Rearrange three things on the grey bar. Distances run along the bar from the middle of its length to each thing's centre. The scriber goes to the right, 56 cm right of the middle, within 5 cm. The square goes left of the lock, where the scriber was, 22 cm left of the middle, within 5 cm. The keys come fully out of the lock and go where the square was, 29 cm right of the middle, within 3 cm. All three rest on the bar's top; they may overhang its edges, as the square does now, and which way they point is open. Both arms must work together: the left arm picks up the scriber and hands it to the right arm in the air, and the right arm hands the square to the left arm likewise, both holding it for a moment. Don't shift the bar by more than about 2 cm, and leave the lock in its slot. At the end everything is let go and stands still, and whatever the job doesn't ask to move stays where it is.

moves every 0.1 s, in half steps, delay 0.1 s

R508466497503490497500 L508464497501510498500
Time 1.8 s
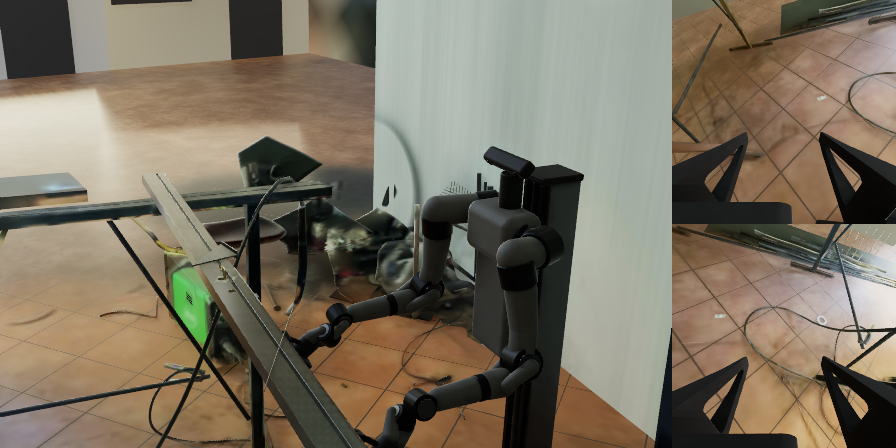C520 R454799751426566486462477590089e567745786 L507798619435565460465520591089e613745673

R518434494506482496500 L519430497502520494500
R518412494508476497500 L522408494500528494500
R522418494507476494500 L525412493501526492500
R525424493508476492500 L529416488501524492500
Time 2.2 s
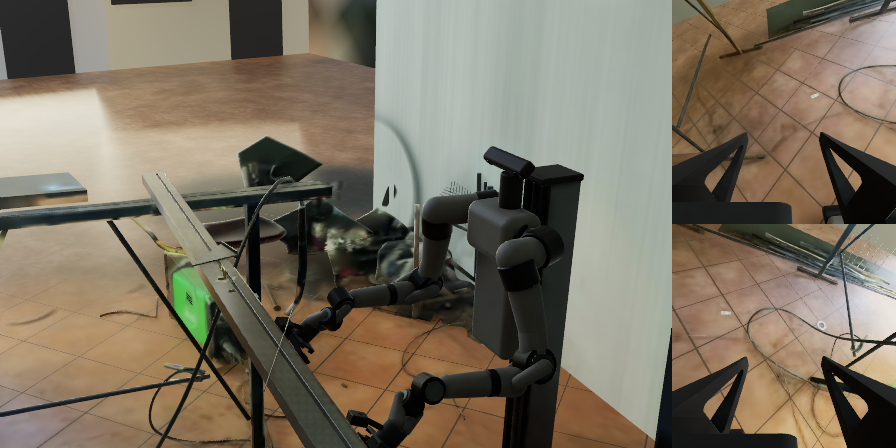C520 R457786751429568481453474584089e566743793 L510784619433568471479520596089e619742666

R523420492509476495500 L524410488501526492500
R521416491509476495500 L522406490501526492500
R523414492507474494500 L522406490499526493500
R522416494507476494500 L521408491499526493500
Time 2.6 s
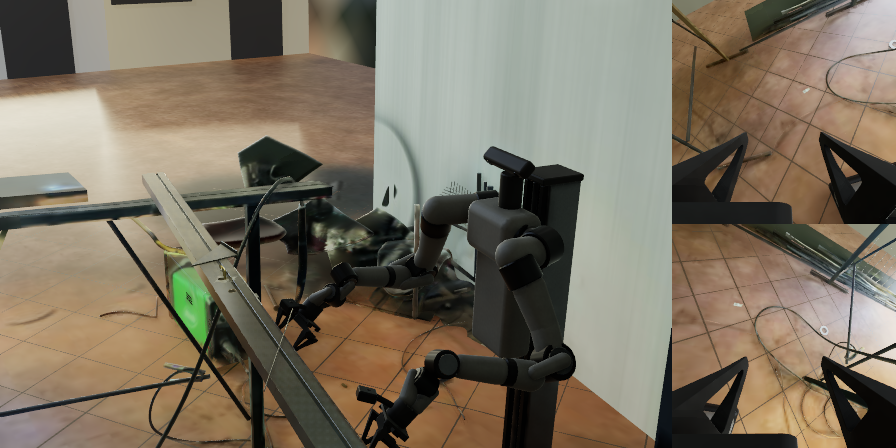C520 R462771749436572473438473574089e563737803 L515767617432572483497520598089e626733654

R520414498509476495500 L525412493501526492500
R519414495509476495500 L525408491501526492500
R519412495510476496500 L523406492501526492500
R519412497510478496500 L523408492501526492500
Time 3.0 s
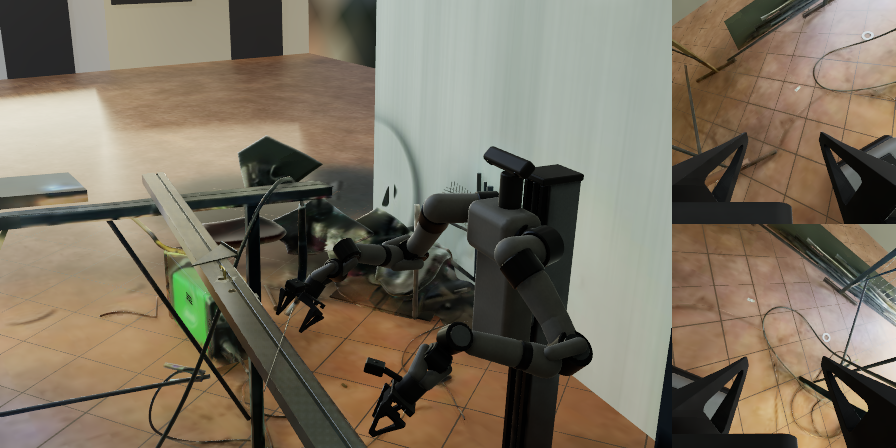C520 R466755748444576467426472561089e557727812 L519749616434575496516519597089e630720644

R521412496509478495500 L525408493500526494500
R521412496508476497500 L522408494499528493500
R523412497508476497500 L520408498499528491500
R522414498509478495500e475396533 L522406494501526492500
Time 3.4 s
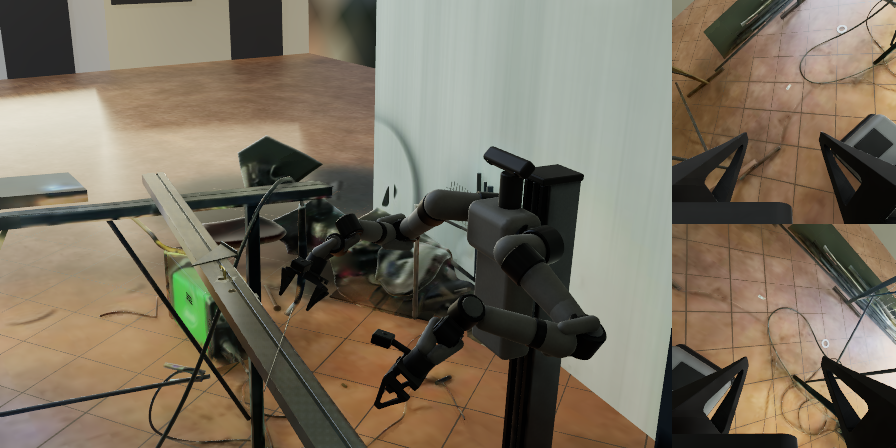C520 R470738747453580463416472547089e551712819 L524731615439579509535517592089e634706636

R522414498509478495500e477388529 L525404487500524494500
R518410499510478498500 L524408490500526494500
R520414498510476496500 L522410494501526492500
R523416497509476495500 L523406492500526494500
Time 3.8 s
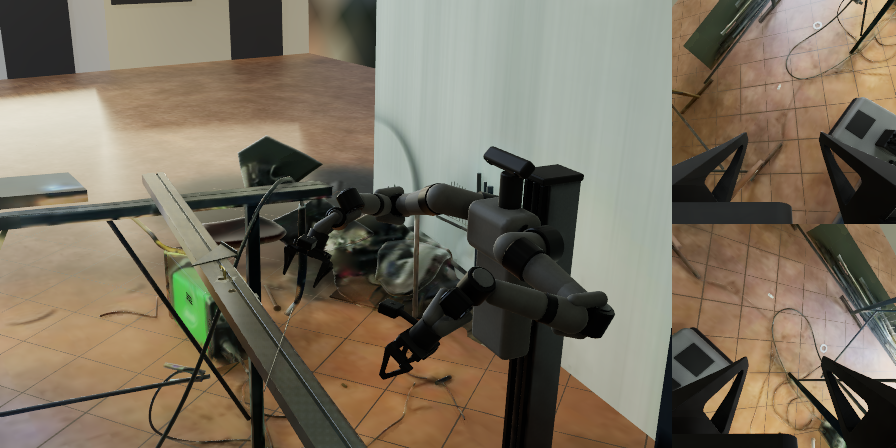C520 R474721746461583460409473532089e547693824 L528713613446581520552514584089e635691633

R522416498509478495500 L523402492500526494500
R520416500509478495500e508398506 L525406493503526493500
R520416498509478495500e513402501 L522404494500526494500
R519408501508480497500 L522402494500526494500e492412510
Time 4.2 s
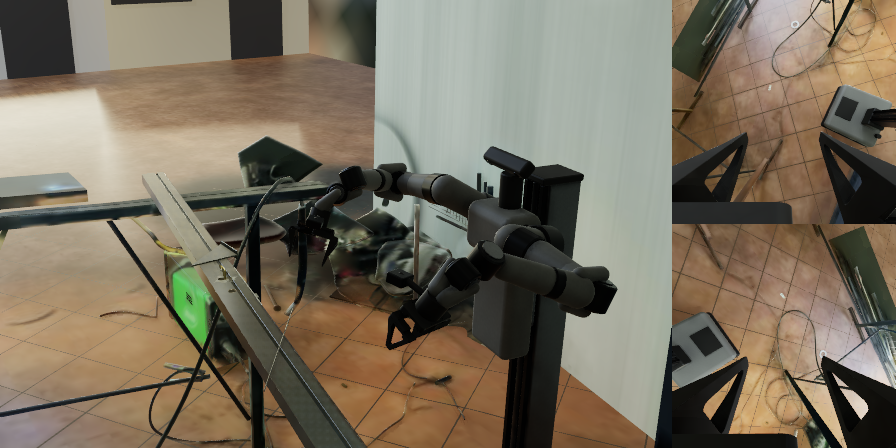C520 R479706744473587459404476514089e548675825 L533695612455584530567510573089e634677632

R517406501508478497500 L523400492500524496500e483424510
R520412500508478497500 L524392490499522497500
R520414498508480497500 L518390494498524499500
R522414494508478497500 L515408500499522497500e462336590
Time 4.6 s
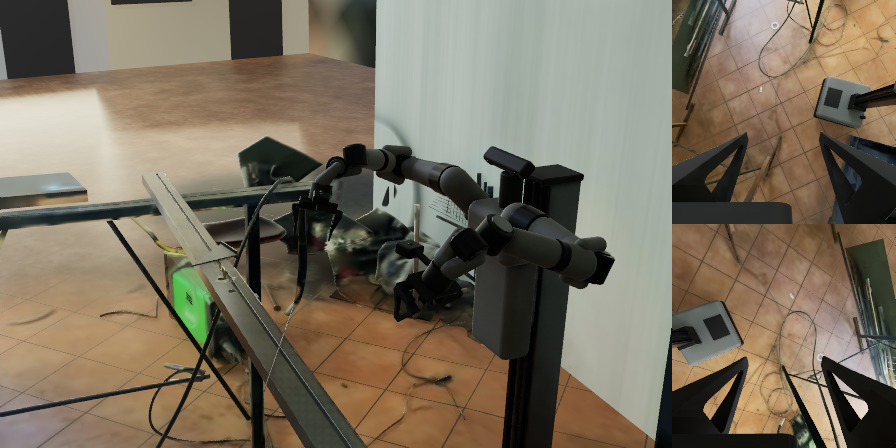C520 R483689745482590461402479498089e549663824 L538679609464586538578505562089e631660635

R522412494507476494500 L516402502498522499500e444322609
R524410495507476494500 L519390506490520504500e437322615
R512436496503488497500 L520392498487518501500e446346594
R513436495504488500500e514414497 L525388487476512505500e464368576
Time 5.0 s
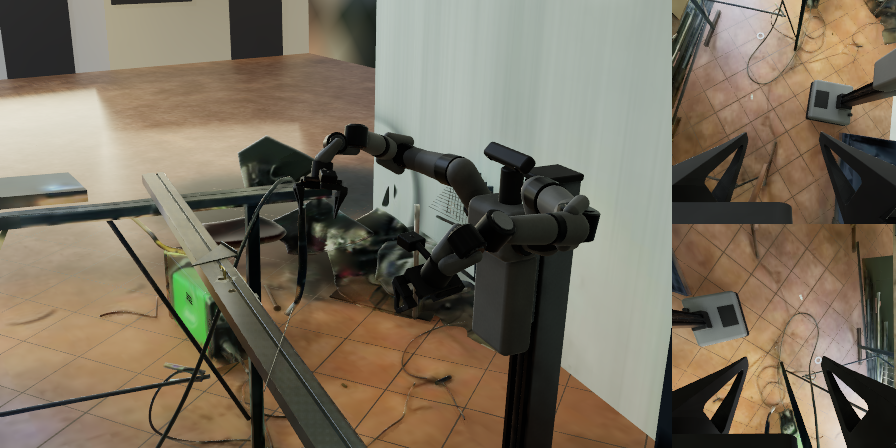C520 R487674744490592463403482483089e550654822 L538675611471583547584499554089e625641644

R512466496504490495500e516410502 L520398484481510503500e476392546
R504462500 L498418499495510502500
R504434502501492503500 L499450508501510498500
R513454499503492497500 L504480502506510492500
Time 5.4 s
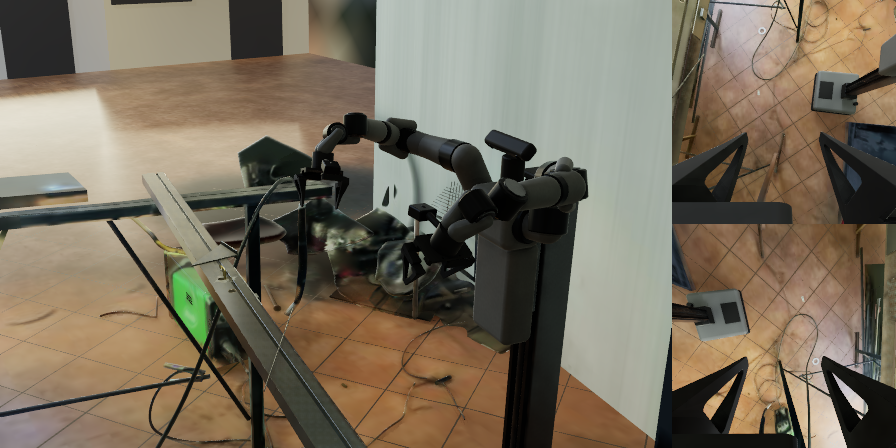C520 R488668743493593464404484476089e552642822 L542660608470587540586506550089e621625652

R516440498504488495500 L508464501502510496500
R511456500504490495500 L506468500505510493500
R515442500506486496500e505420498 L508460501502510496500
R511460500504492495500e508422501 L509472499504508495500
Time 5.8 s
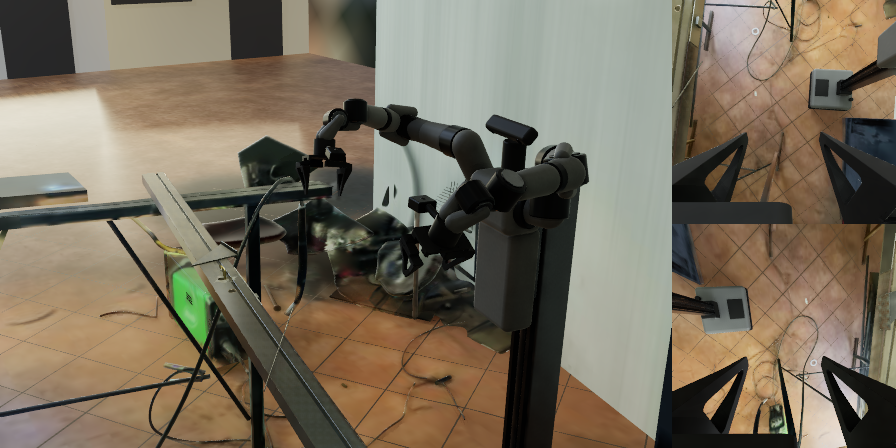C520 R491660743498594466406487468089e552632822 L542656608474587542589505545089e620616651

R504466500 L505480498507508494500
R510442498503490499500 L509472499502508494500
R513456499503490497500 L507474499505508493500
R506474500 L504476500504506495500
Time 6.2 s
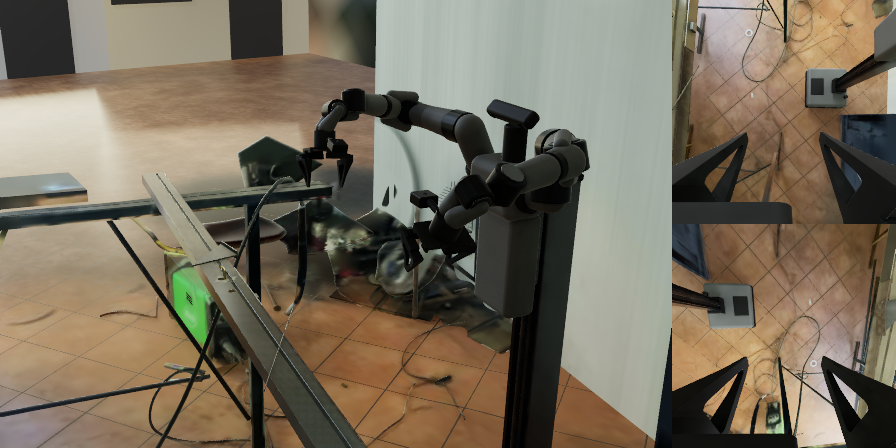C520 R492654742501595468408489463089e553621822 L543653608478587544591503541089e619609650

R503490499 L502488501504504495500
R506498502 L502494501
R504496500 L500496500
hold
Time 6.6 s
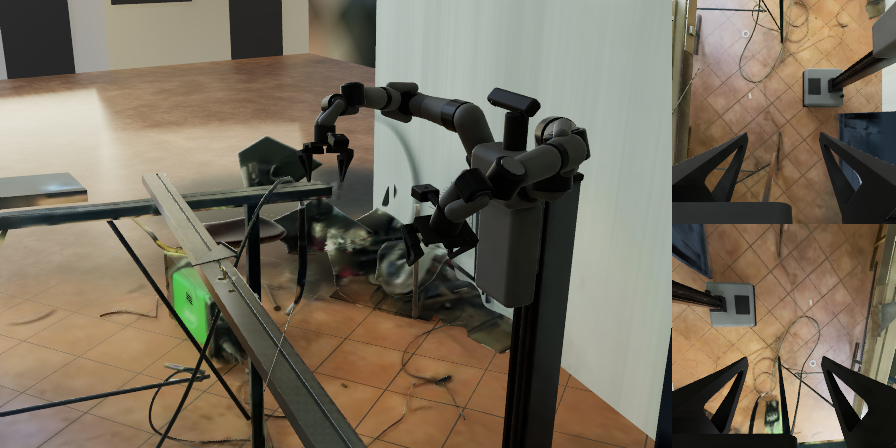C520 R492651742502595469408489461089e553616823 L544650608480587545592501539089e618604649

hold
hold
hold
hold
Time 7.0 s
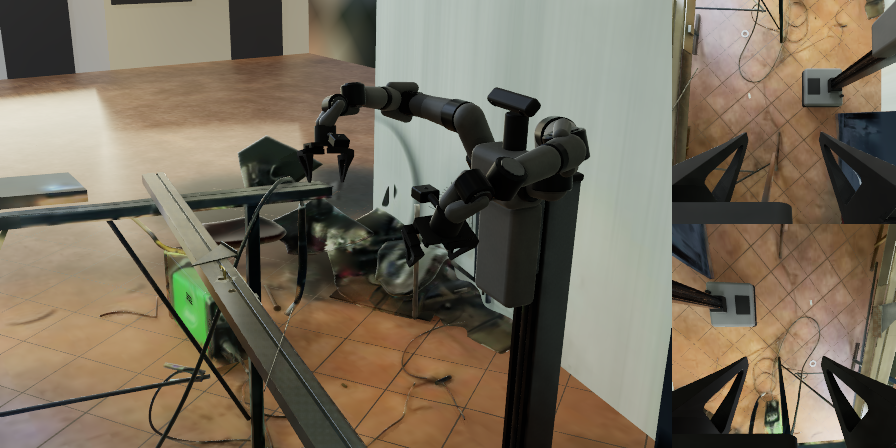C520 R493652742502595469408489461089e553615823 L544651608481587545592500539089e618604649

hold
L500496500
L500496500
L500496500
L500496500
B505500499
B510500499
B515500499
B518500499
B519500499
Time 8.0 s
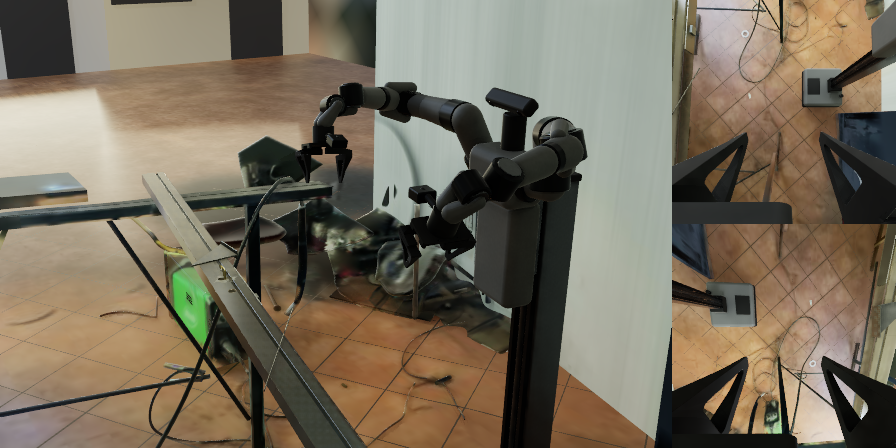C520 R491652742502595469408489461089e551615822 L542651607481587545592500539089e616604648

B519501499
B519501499
B519501499
B519501500
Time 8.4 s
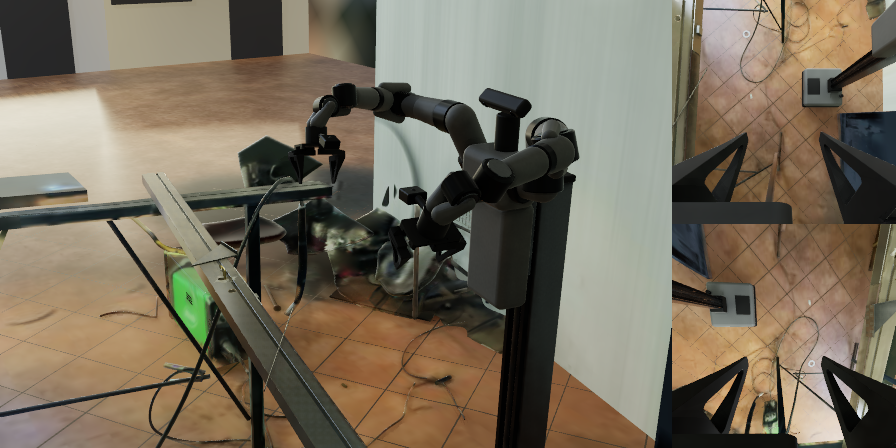C520 R486652740502595469408489462089e547615820 L537651605481587545592500539089e611604646

B519501500
B519501499
B519501499
B519501499
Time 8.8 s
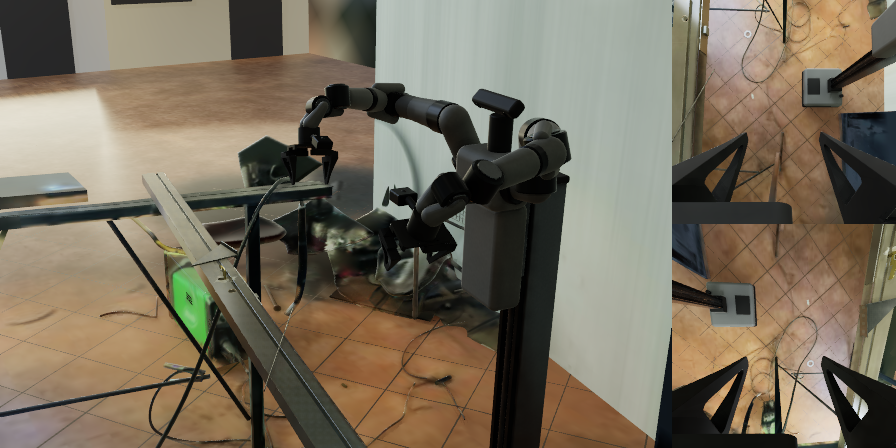C520 R482652738502595469408489462089e542615818 L533651603481587545592500539089e606604644

B519501499
B518501499
B518501499
B518501499
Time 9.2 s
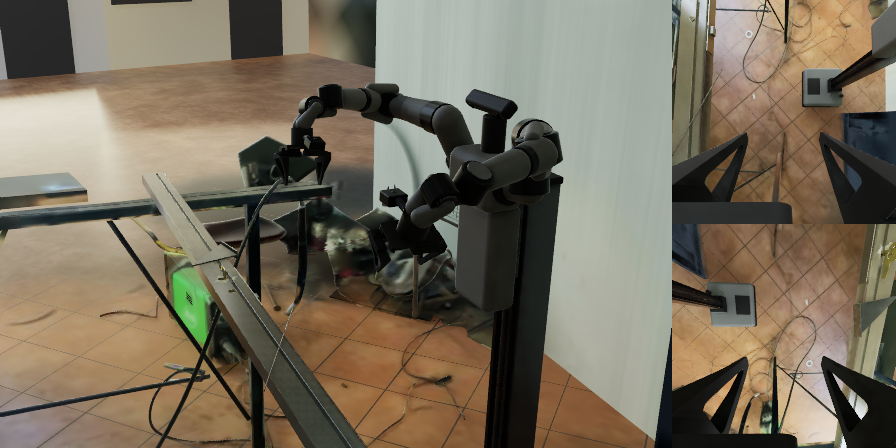C520 R477652736502595469408489462089e538615817 L528651602481587545592500538089e602604642

B519501499
B519501499
B519501500
B519501500
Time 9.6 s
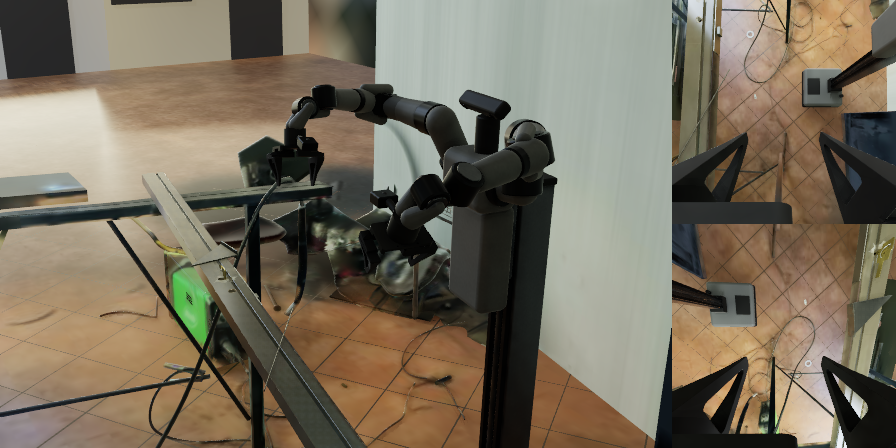C520 R473652735502595469408489462089e533615815 L523651600481587545592500538089e597604640

B519501499
B519501499
B519501499
B519501499
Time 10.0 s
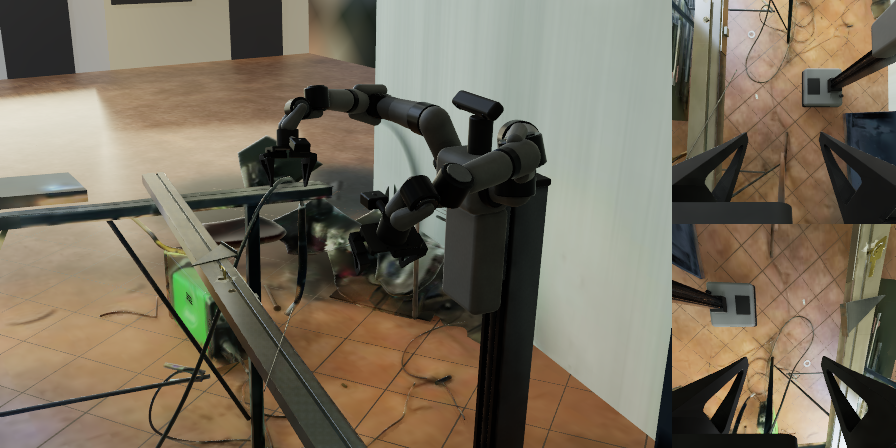C520 R468652733502595469408489462089e529615813 L518651598481587545592500538089e592604638

B519501499
B519501500
B519501499
B519501499
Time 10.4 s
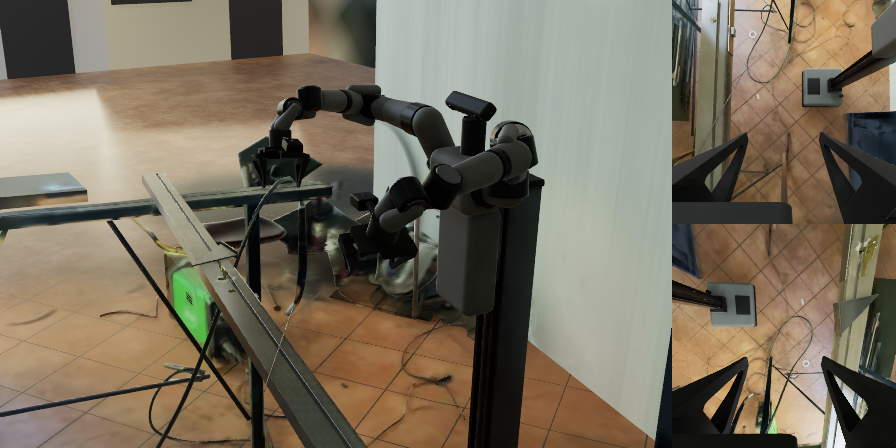C520 R464652731502595469408489462089e524615811 L514651596481587545592500538089e588604636

B519501499
B519501499
B519501499
B519501499
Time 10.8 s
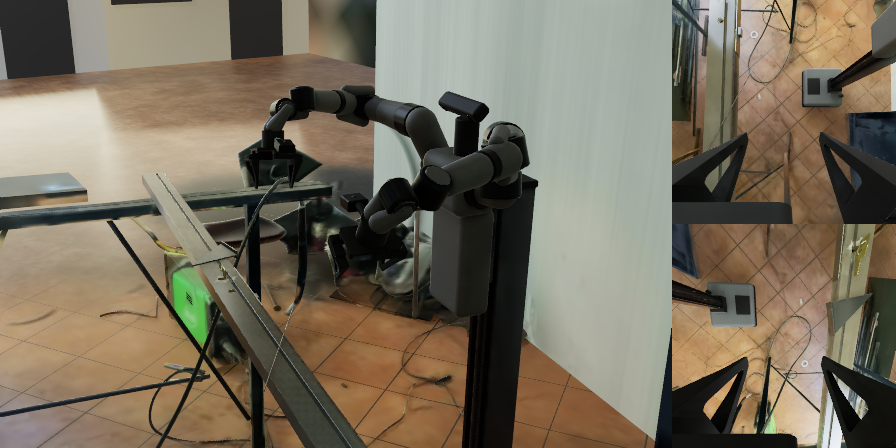C520 R459652730502595469408489462089e520615809 L509651595481587545593500538089e583604635

B519501499
B519501499
B519501500
B519501500
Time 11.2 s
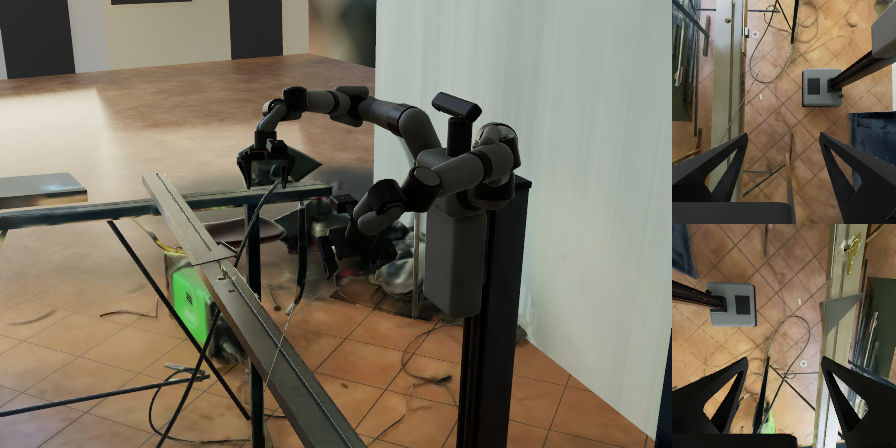C520 R454652728502595469408489462089e516615808 L504651593481587545593500538089e578604633

B518501499
B518501499
B518501499
B519501499
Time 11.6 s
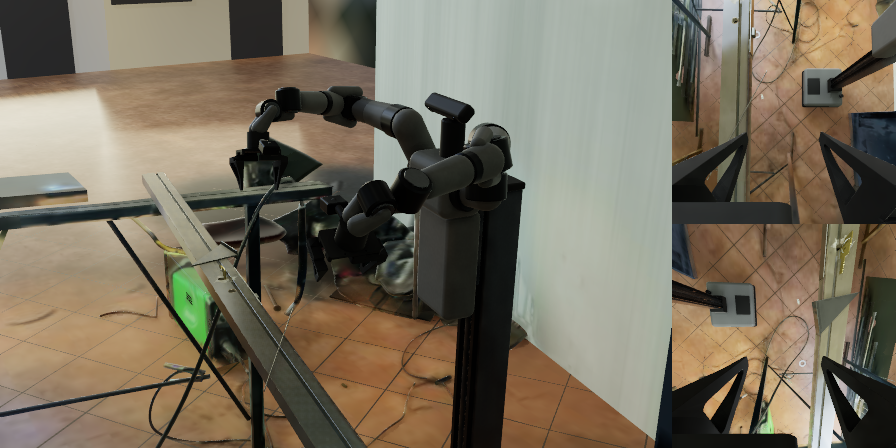C520 R450652726501595469408489463089e511615806 L500651591481587545593500538089e574604631

B519501499
B519501499
B519501499
B519501499
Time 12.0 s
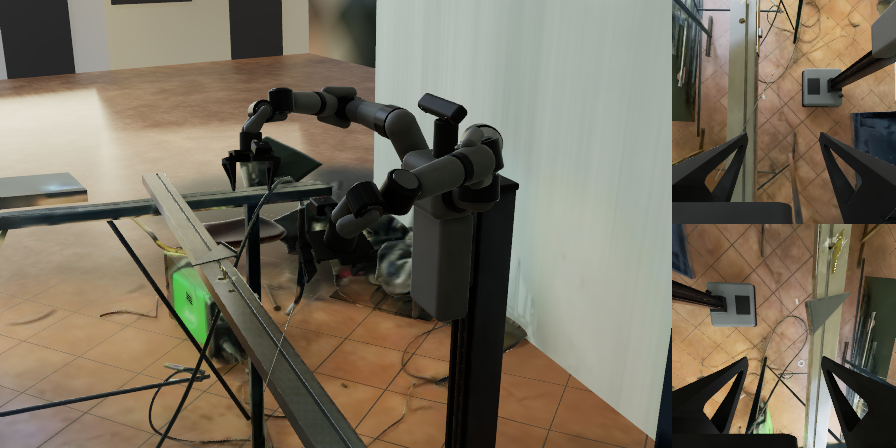C520 R445652724501595469408489463089e507615804 L495651589482587545593500538089e569604629

B519501500
B519501500
B519501499
B519501499
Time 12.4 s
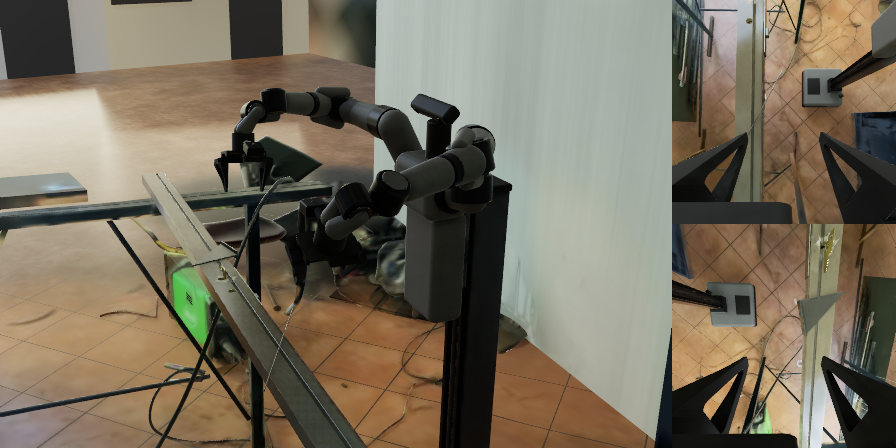C520 R441652723501595469408489463089e502615802 L490651587482587546593500537089e564604627

B519501499
B519501499
B519501499
B519501499
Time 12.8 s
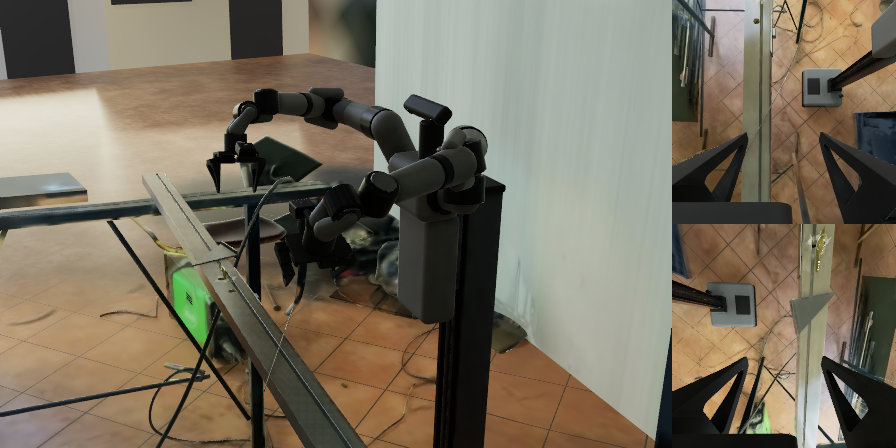C520 R436652721501595469408489463089e498615800 L485651586482587546593500537089e560604625

B519501499
B519501499
B519501499
B519501500
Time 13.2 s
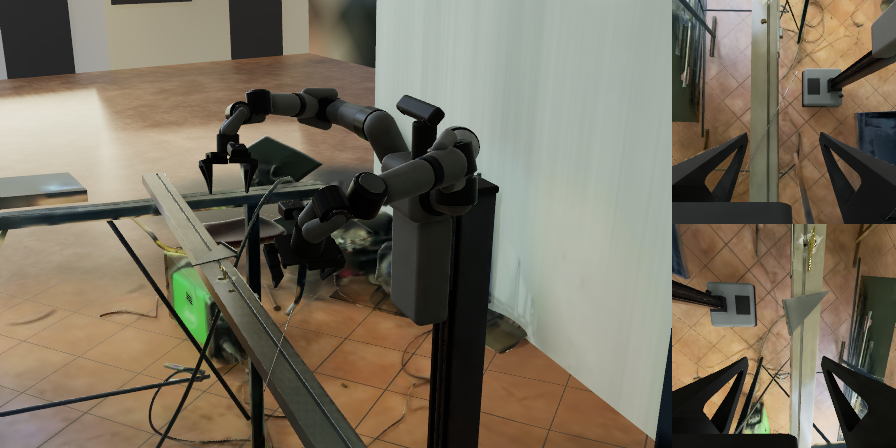C520 R432652719501595469408489463089e493615799 L480651584482587546593500537089e555604623

B519501500
B519501499
B519501499
B519501499
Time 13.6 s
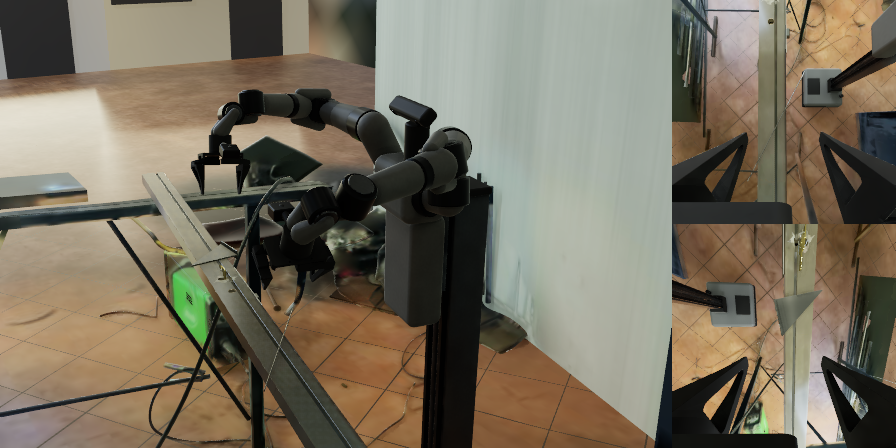C520 R427652718501595469408489463089e489615797 L476651582482587546593500537089e550604621

B518501499
B518500499
B518500499
B519500499
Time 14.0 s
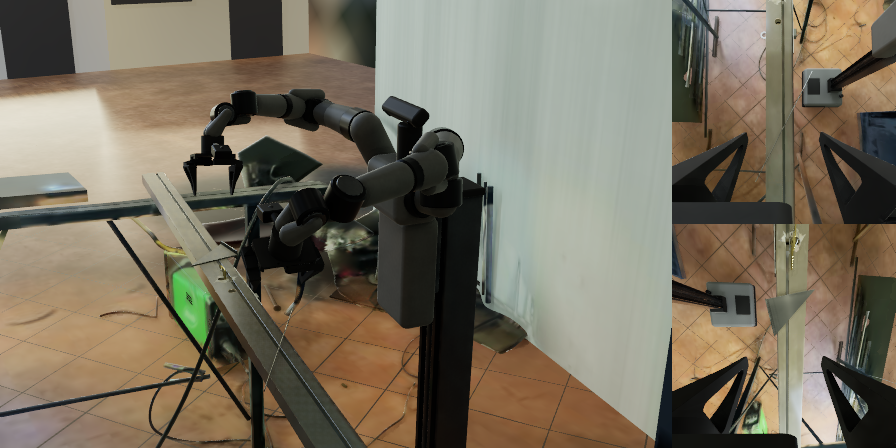C520 R423652716501595469408489463089e485615795 L471651580482587546593500537089e546604619

B519500499
B519500500
B519500500
B514500499
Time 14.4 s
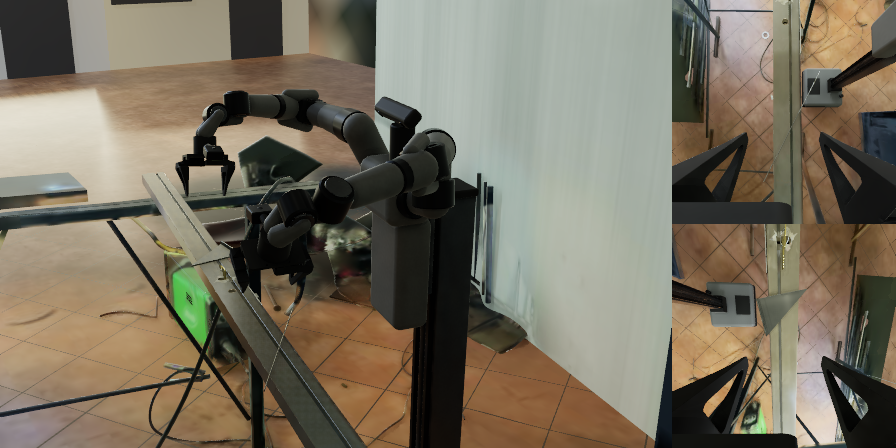C520 R418652714501595469408489463089e480615793 L466651579482587546593500537089e541604618

B509500500
hold
hold
hold
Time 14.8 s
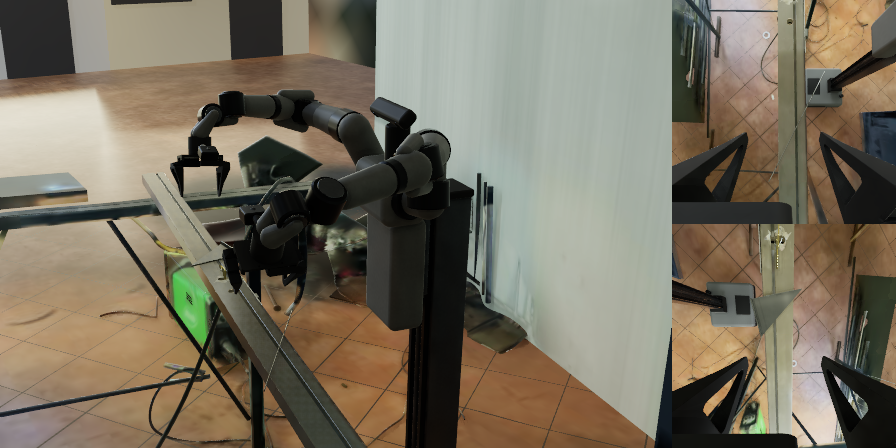C520 R416652713501595469408489464089e478615792 L464651578482587546593500537089e539604617

hold
L505516487488510498460
L510536474476522495460
L511548466470526495460
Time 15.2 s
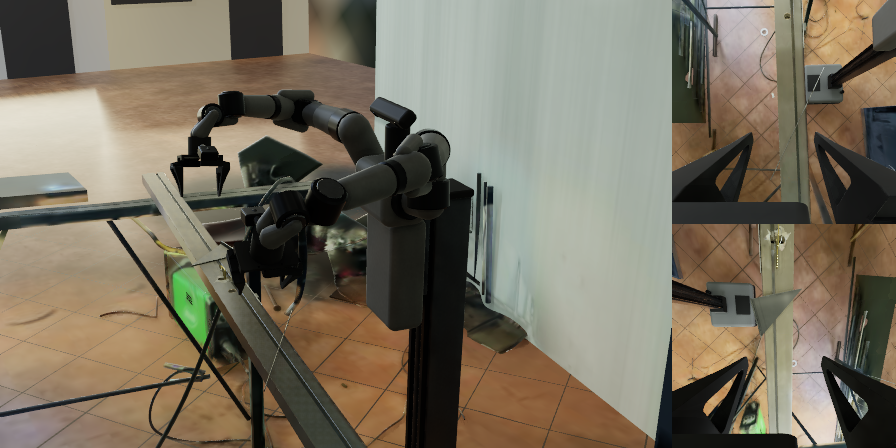C520 R416652713501595469408489464089e478615792 L465653576485590542595501532066e538604616

L509546467470526495481
L506542468469526497500
L507544466471526497500
L504530478482514497500
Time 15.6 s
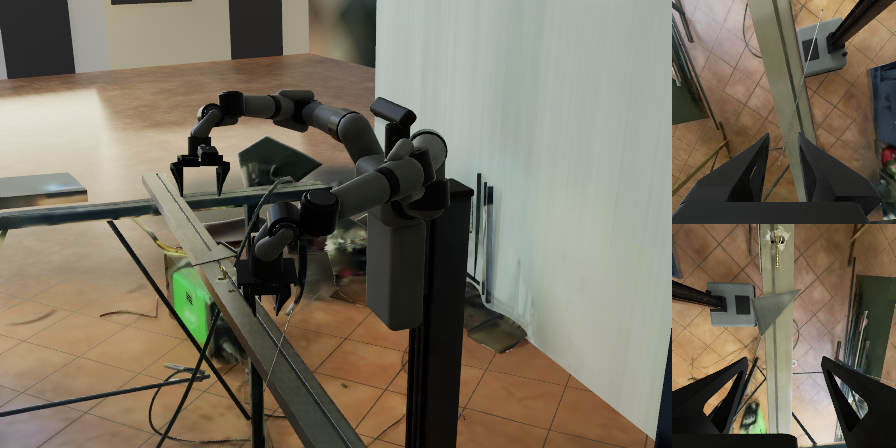C520 R416652713501595469408489464089e478615792 L467662570495597524599502512035e534606616

L505526481484512496500
L504524480482514497500
L504526480482516497500
L502516488490510498500
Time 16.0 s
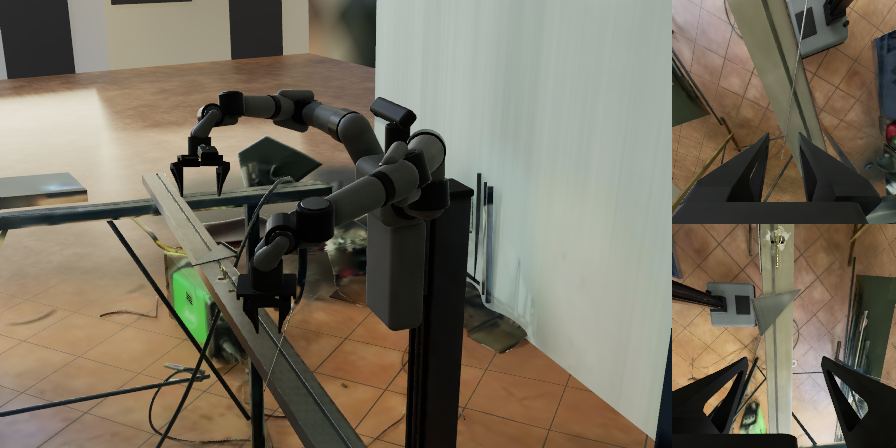C520 R416652713501595469408489464089e478615792 L469668566500599512600500502035e532608616

L502512488492508499500
L503512486489508500500
L502514488489508500500
L501510492492508499500
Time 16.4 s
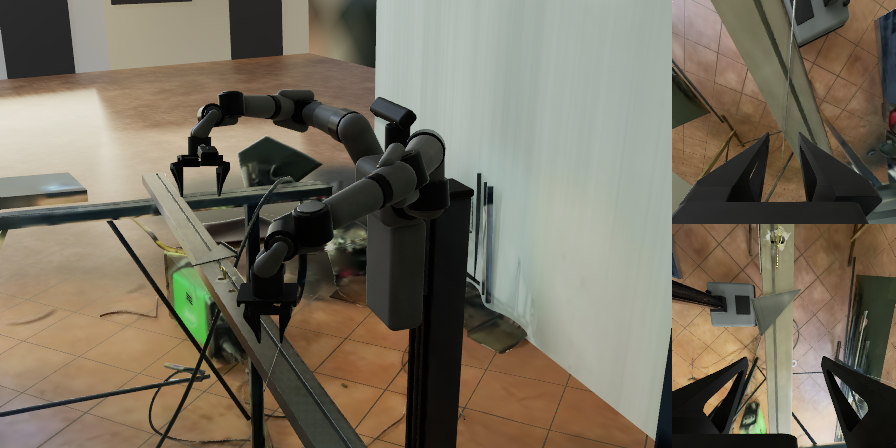C520 R416652713501595469408489464089e478615792 L470671563502600505600499496035e531608616

L498508493492508499500
L498510493492508499500
L501510492492506499500
L498502495496504500500
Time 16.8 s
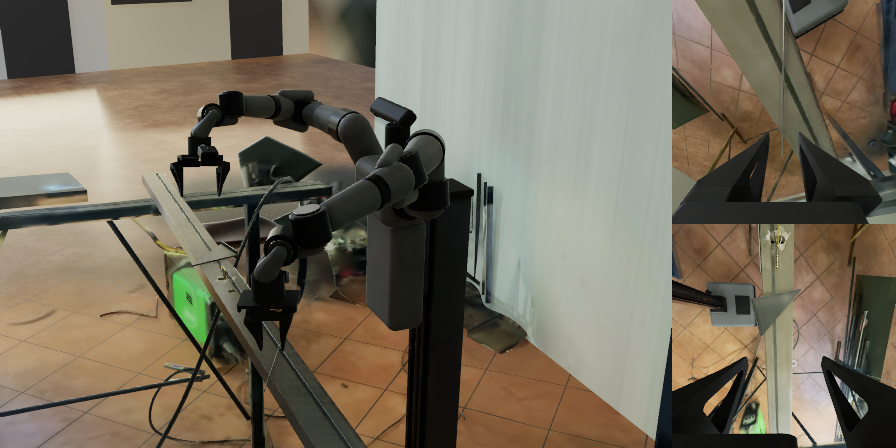C520 R416652713501595469408489464089e478615792 L470674561503600500600497492035e530608616

hold
L496496500
L498496499
L498496499
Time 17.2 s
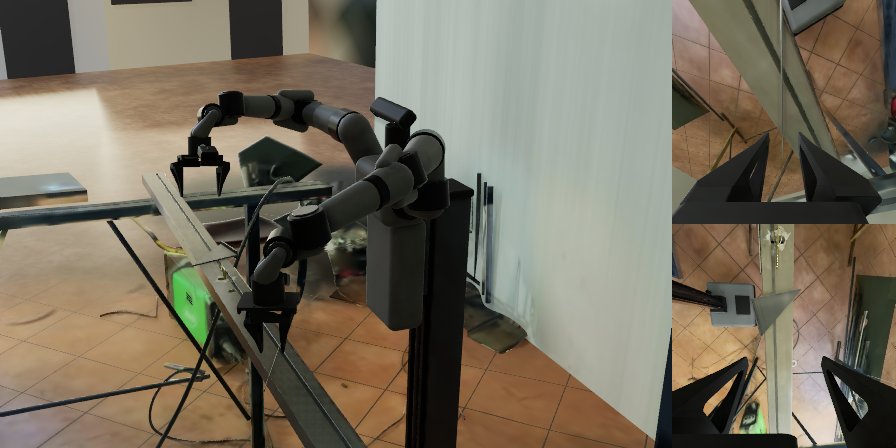C520 R416652713501595469408489464089e478615792 L470675561504600499599496490035e530609616

L498494499
L498496499
hold
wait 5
L500510500500500500484
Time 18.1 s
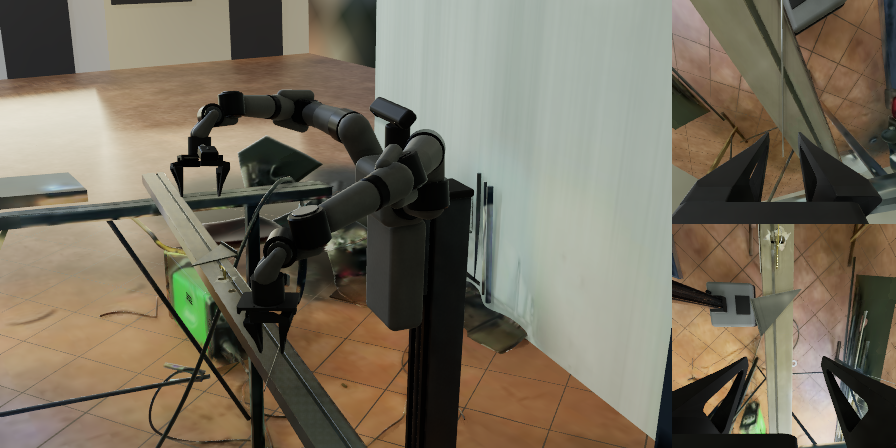C520 R416652713501595469408489464089e478615792 L470675561503600499599497490035e530609616

L500522500500500500484
L502526501498500499491
L504528501
L504520501
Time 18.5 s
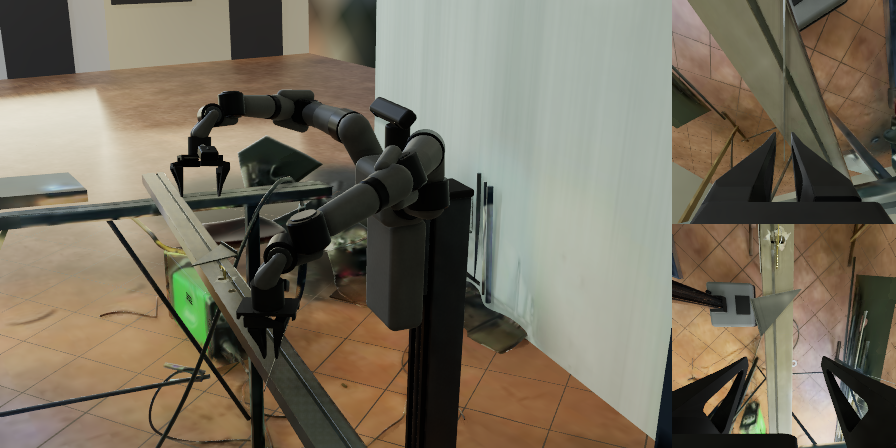C520 R416652713501595469408489464089e478615792 L469678561502600498599498490019e530609616

L505510498
L504512500
L504514500
L504512500
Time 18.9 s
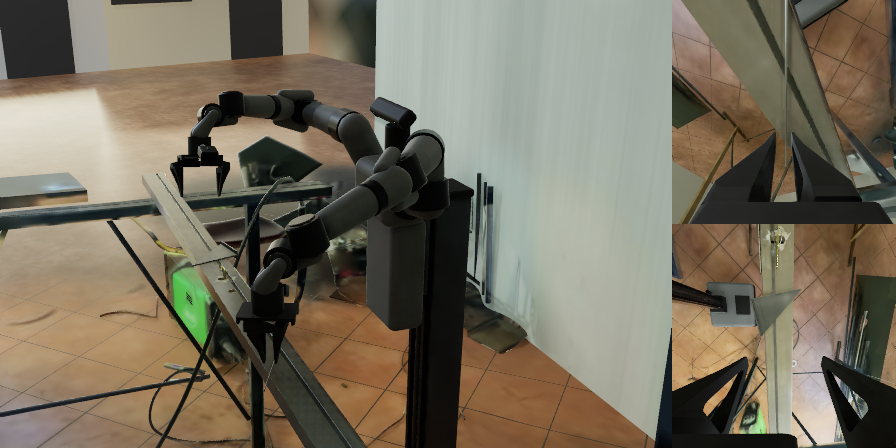C520 R416652713501595469408489464089e478615792 L469680561502600498599498490019e530610616

L504512500
L504512500
L504510500
L504506500
